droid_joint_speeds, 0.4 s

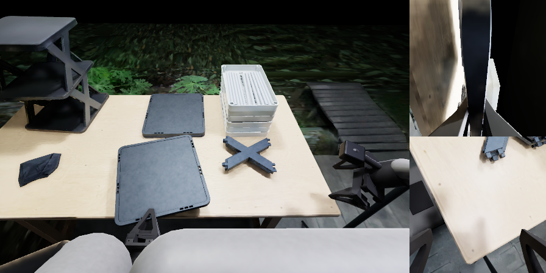R joints -38 106 -71 -126 29 -3 -23, 344 -291 131, 35 45 -82, 88 -45 13, 90. L joints 49 87 -34 -148 135 -51 -61, 283 195 64, 100 -2 -1, 1 1 100, 11. Torso joints 630. Base. Camera 61 61 590, 69 -1 -72, 0 -100 1

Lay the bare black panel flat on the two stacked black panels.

[0.00, 0.00, 0.00, 0.00, 0.00, 0.00, 0.00, 0.00, 0.03, 0.00, 0.02, -0.01, 0.00, 0.00, 0.00, 1.00, 0.000, 0.000, 0.000, 0.000]
